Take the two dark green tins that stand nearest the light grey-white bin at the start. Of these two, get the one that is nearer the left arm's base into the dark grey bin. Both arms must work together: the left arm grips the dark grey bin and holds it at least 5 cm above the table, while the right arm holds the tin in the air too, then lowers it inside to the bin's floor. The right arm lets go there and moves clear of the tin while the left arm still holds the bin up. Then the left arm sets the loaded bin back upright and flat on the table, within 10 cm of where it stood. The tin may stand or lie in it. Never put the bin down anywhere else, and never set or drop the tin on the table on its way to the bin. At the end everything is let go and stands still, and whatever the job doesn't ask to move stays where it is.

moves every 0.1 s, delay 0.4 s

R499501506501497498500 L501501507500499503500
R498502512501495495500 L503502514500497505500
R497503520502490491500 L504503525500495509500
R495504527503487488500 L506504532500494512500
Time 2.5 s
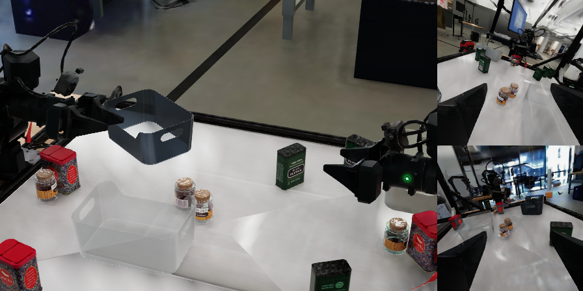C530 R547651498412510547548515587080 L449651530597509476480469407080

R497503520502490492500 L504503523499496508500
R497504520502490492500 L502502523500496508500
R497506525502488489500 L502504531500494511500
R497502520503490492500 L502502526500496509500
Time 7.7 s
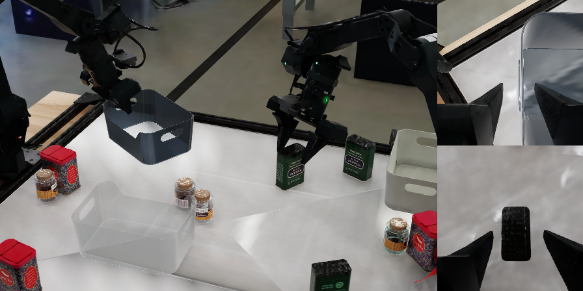C530 R535678542465589470437502578063 L443680602534592519561494421038

R499499500500501500460 L500500500500500500475
R499499501500500500469 L500500500500500500495
R500500500500500500469
R500499501501500500469
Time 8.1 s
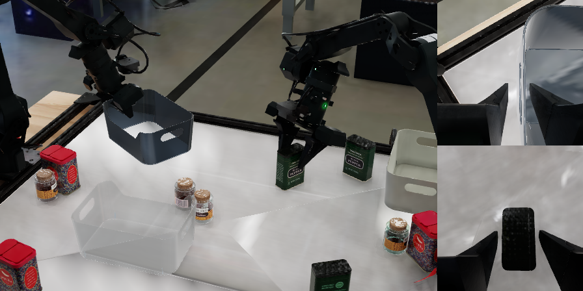C530 R534680542466589469437503578041 L444683602534592519561494421015

hold
R500492501 L500492500
R499484500 L500485500
R499470500 L500471500
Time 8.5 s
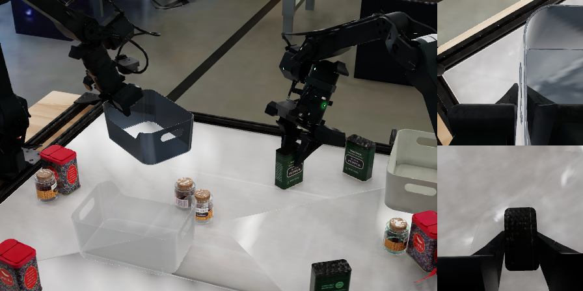C530 R534680542466589470438503578032 L444683602534592519561494421002

R500460499 L500460500
R501465500 L501465500
R500477500 L501476500
R499490500 L500489500
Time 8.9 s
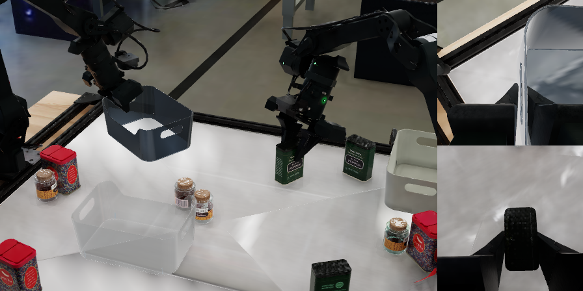C530 R534676542466589470438502578032 L444679602533592519562494421002

R500497500 L500496500
hold
hold
R499498500499502500490 L504499498
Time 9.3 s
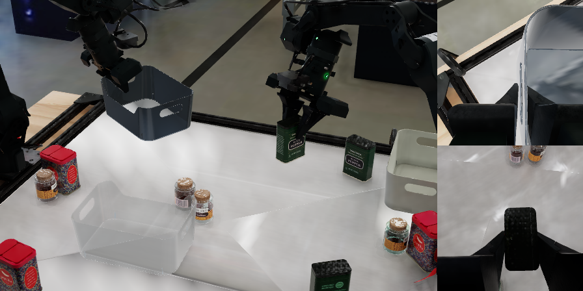C530 R534664542466589470438502578032 L444667602533592519562494421002

R498495499499505500490 L507500496
R498488499500511500490 L515500491500501500499
R496484499500515500490 L521500487500502500499
R495480500500518500490 L527499484500503500499
R494478500500519500490 L529499483500503500499
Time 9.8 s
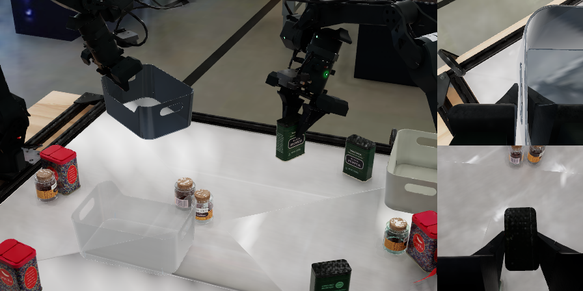C530 R534663542465589470439503579032 L445667602533592519561494421002

R494477499501520500490 L529499483500503500499
R495478499500520500490 L529499482500503500499
R495478499500521500490 L529500482499503500499
R495477500500520500490 L530499483500503499499
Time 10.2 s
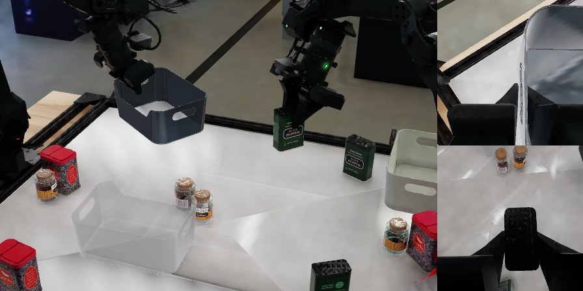C530 R532657542460589478457503590032 L453667596534592518559495419002

R494477499501520500490 L529500483500503499499
R495478500500520500490 L529500482499503500499
R495477500500520501490 L529500483499503500499
R495477500501520501490 L530499483500503500499
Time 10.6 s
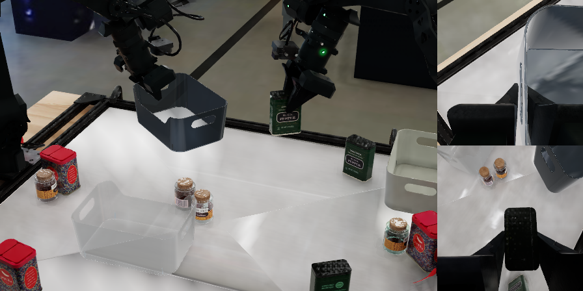C530 R530648541457590490484503599032 L465667590534592517556495417002

R496477499501521500490 L529500483500503500499
R495477500500521500490 L529500483500503500499
R494479500500520500490 L528497483500503499499
R494480499500520500490 L528494483499503500499
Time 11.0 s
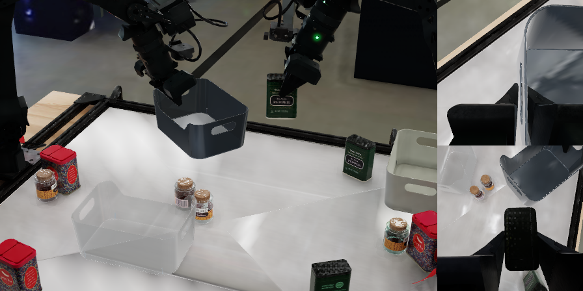C530 R528639541456590503512503599032 L477667583535592515552494415002

R490485498501520500490 L527487484500503500499
R488490498500520500490 L525484485500503500499
R486495497500520500490 L523483486500503500499
R486497497500520500490 L523481487499502499499
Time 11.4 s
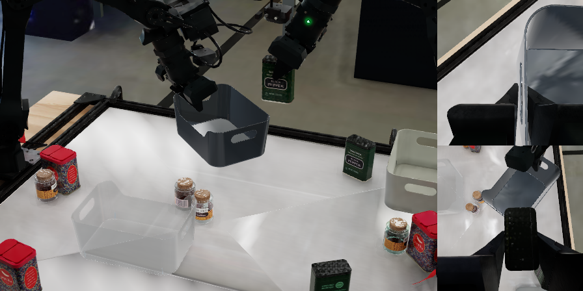C530 R526631541460590515539502592032 L489666576536592514548494413002

R489507497500516500490 L518485489499502500499
R492518498500511500490 L514489492
R496529499501506500490 L507495496
R498533500 L503497498
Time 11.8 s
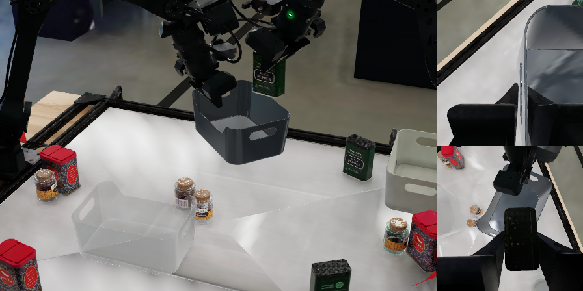C530 R521627540466590526563501578032 L499660570536592512545494411002

R500531500
R501526501
R500520501
R500517500
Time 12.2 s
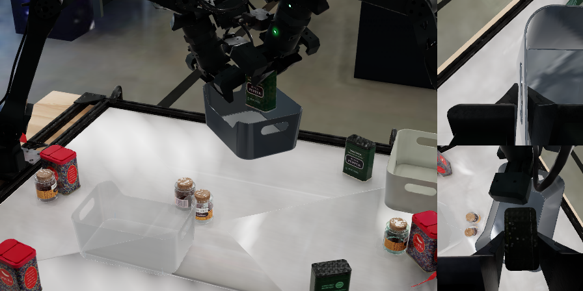C530 R518636539471590531573500568032 L503657568536593511543494410002

R500513500
R500510500
R500508500
R499504500
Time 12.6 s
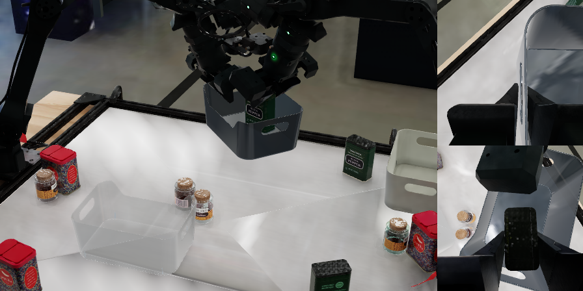C530 R518646539471590531573500568032 L503657568536593511543494410002

R500503500
R500503500
R500504500
R500504500
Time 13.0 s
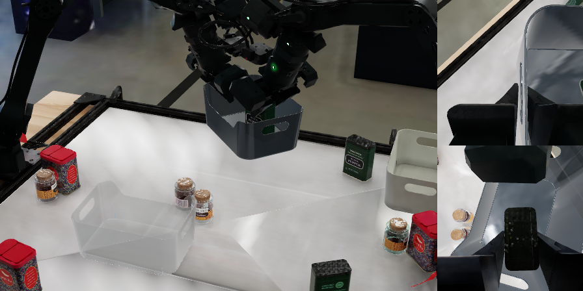C530 R518650539471590531573500568032 L504657568536592511543494410002

R500505500
R500504500
R501502500
hold
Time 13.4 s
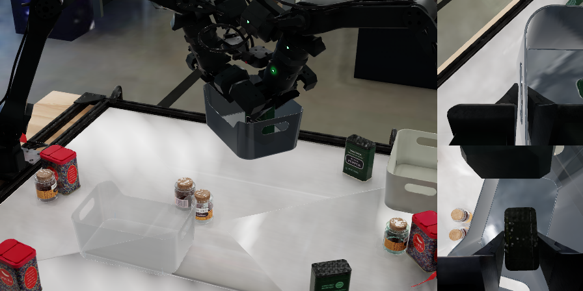C530 R518652539471590531573500568032 L504657568536592511543494410002

hold
hold
R500502500
R500504501
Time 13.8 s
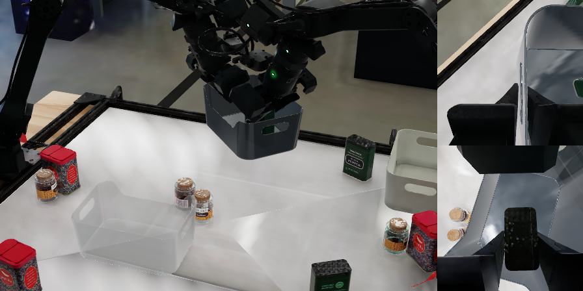C530 R518654539470590531573500568032 L504657568536593511544494410002

R500504500
R500504500
R500500500
R500500500
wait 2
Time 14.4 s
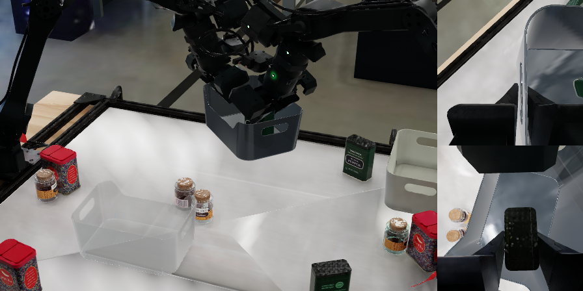C530 R518654539470590532573500568032 L503657568536593511544494410002

hold
hold
R500501500500500500514
R500500500500500501514
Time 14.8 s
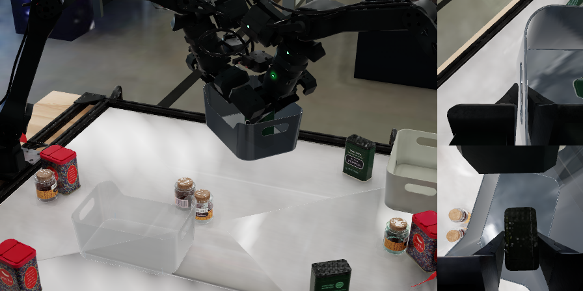C530 R518654539470590532573500568032 L503657568536593511544494410002

R500501500500500500512
hold
hold
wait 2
R500493499
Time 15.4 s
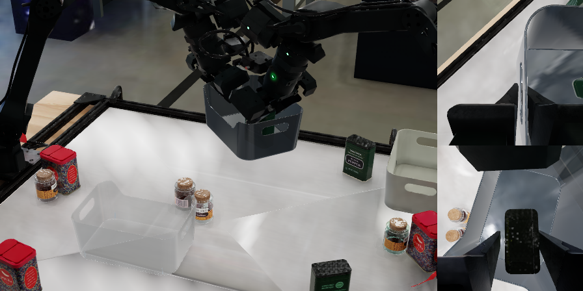C530 R518655539470590532573500568044 L503657568536593511544494410002

R500485500
R503471496
R507461492
R514455485
R519454480
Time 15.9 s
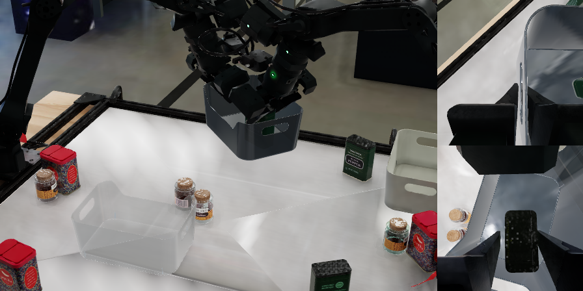C530 R518653539470590532573500568044 L503657568536593511544494410002

R516465483
R511476488
R505489495
R501496498
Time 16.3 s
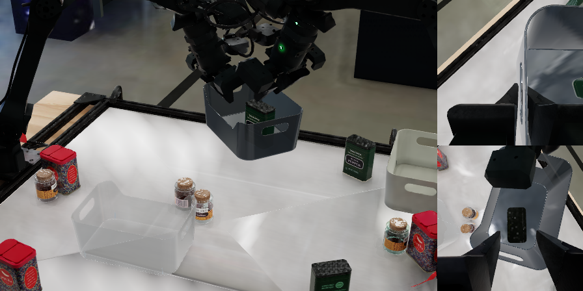C530 R522638535470590531573500568044 L503657568536593511544494410002

hold
hold
hold
hold
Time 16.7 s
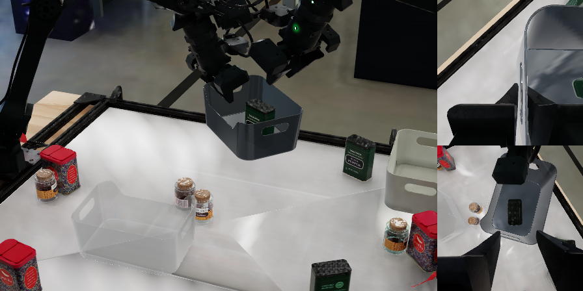C530 R525629530470590532573500568044 L503657568536593511544494410002

L494502504
L487503508
L477507514500498500499
L472508517501497500499
L473507516500497500499
L473507517500497500499
L471507518500497500499
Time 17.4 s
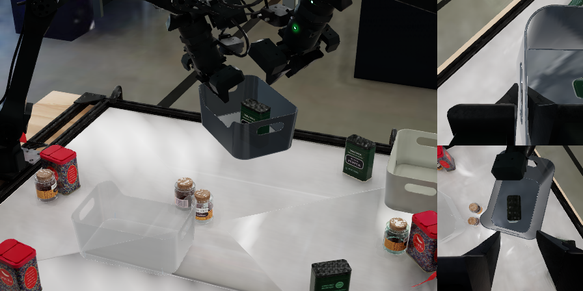C530 R525629531470590532573500568044 L500658570536593512544494411002

L469508518500497500499
L470509519500497500499
L470510519500497500499
L470509518
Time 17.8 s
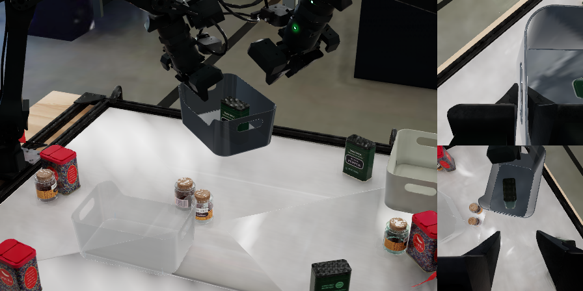C530 R525629531470590532573500568044 L489660577536592513549494413002

L471511517500498500499
L471513517501497500499
L474513515501497500499
L474513515500497500499
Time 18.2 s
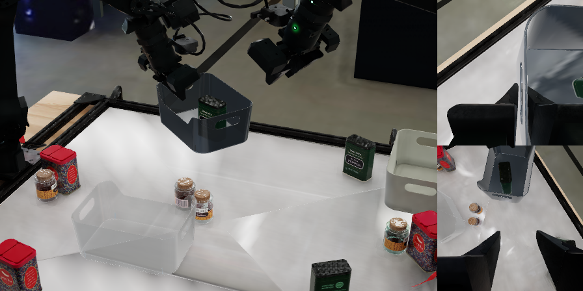C530 R525629531470590532573500568044 L476663584535592515552494415002

L473514516
L475514516500498500499
L475514515500497500499
L473514516
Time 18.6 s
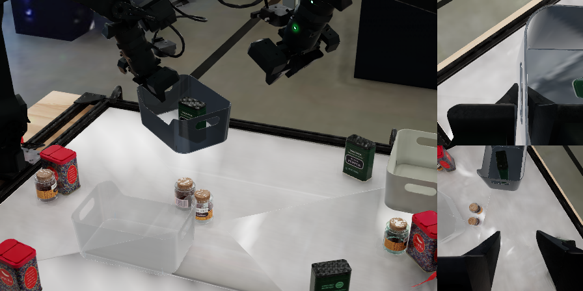C530 R525629531470590532573500568044 L465668590535592517556494417002

L474513515500498500499
L477515513500498500499
L478517513
L486516509500499500499
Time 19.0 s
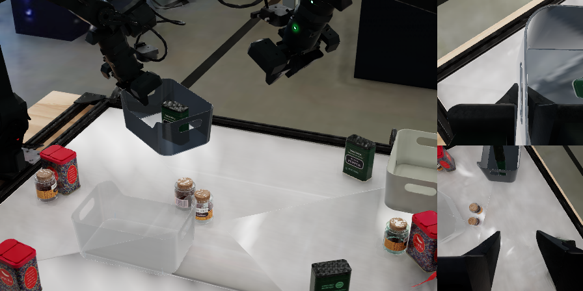C530 R525629531470590532573500568044 L454673597534592518559493420002

L494515503
L500510500
L499508499
L500504500500500500523
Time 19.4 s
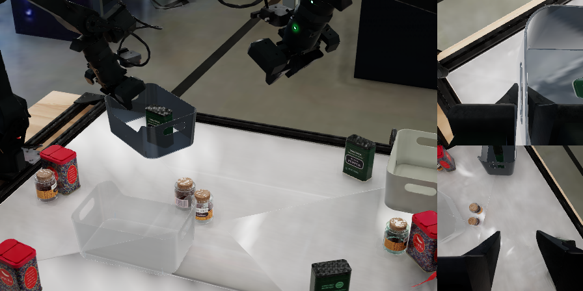C530 R525629531470590532573500568044 L445679602534592519561493421002

L500502499500500500523
L499501499499500500517
hold
hold
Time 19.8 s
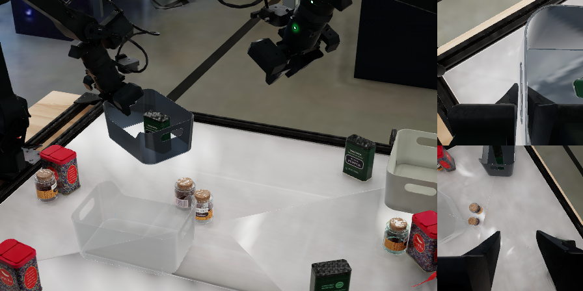C530 R525629531470590532573500568044 L444683602534592519561493421004

hold
hold
L497495498500500501516
L495488497500500501516
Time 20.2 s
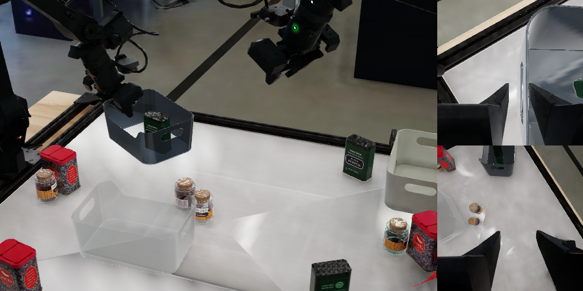C530 R525629531470590532573500568044 L444683602535592519562493422023

L490474494500500500510
L486463492
L484458491
L484458490
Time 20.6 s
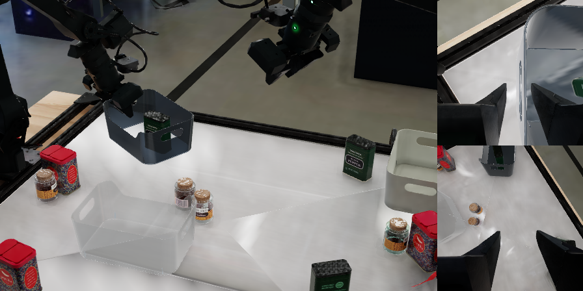C530 R525629531470590532573500568044 L443682602534592518561493421034

L488469493
L492480495
L497491498
L499496499
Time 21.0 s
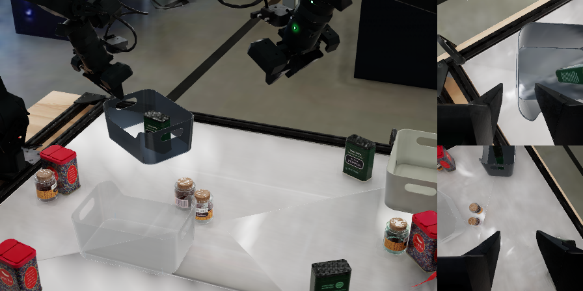C530 R525629530470590532573500568044 L438667599534592519562493422039

hold
hold
hold
hold
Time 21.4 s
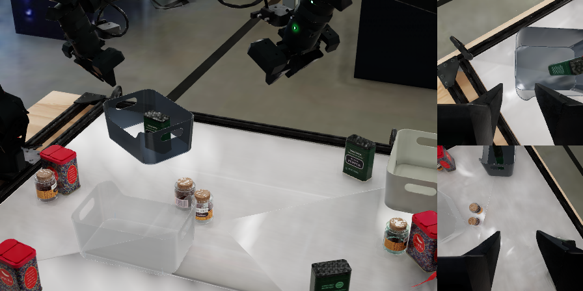C530 R525629530470590532573500568044 L435660597534592518562493422039

hold
hold
hold
hold
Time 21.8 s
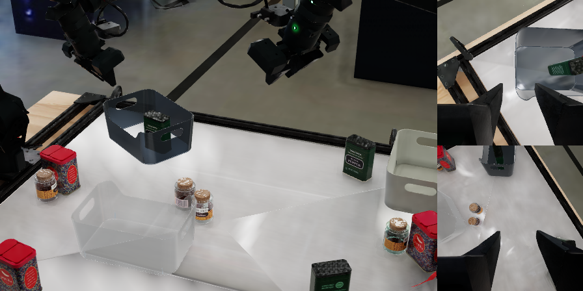C530 R525629530470590532573500568044 L435660597534592518562493422039

hold
hold
hold
hold
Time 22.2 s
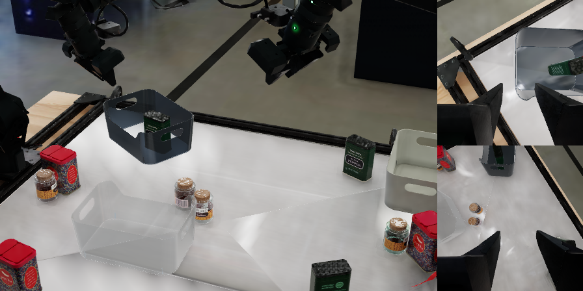C530 R525629530470590532573500568044 L435660597535592519562493422039

hold
hold
hold
hold
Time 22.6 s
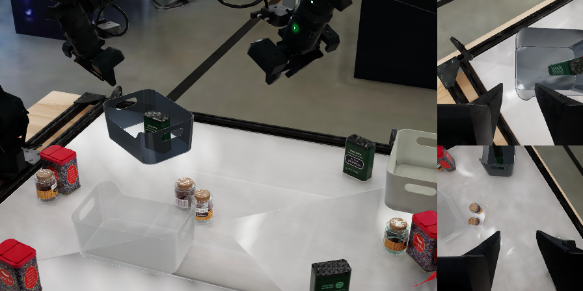C530 R525629530470590532573500568044 L435660597535592519562493422039

done
